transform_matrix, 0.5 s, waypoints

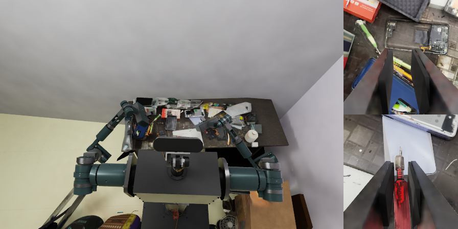R 484 -178 68, 47 24 -85, 47 -88 1, 12. L 464 197 141, 15 -40 -90, -94 -35 0, 16. Camera -182 5 1274, 52 3 -85, 3 -100 -1
right matrix: 0.743 0.473 0.474 0.484 0.407 -0.881 0.241 -0.178 0.532 0.014 -0.847 0.068; gripper: 0.012
left matrix: 0.320 -0.935 0.151 0.464 -0.844 -0.354 -0.403 0.197 0.431 0.001 -0.902 0.141; gripper: 0.016

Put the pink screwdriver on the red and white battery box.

right matrix: 0.323 0.891 0.318 0.542 0.772 -0.443 0.456 -0.056 0.547 0.098 -0.831 0.087; gripper: 0.000
left matrix: 0.319 -0.936 0.152 0.464 -0.844 -0.353 -0.403 0.197 0.431 0.000 -0.902 0.142; gripper: 0.015
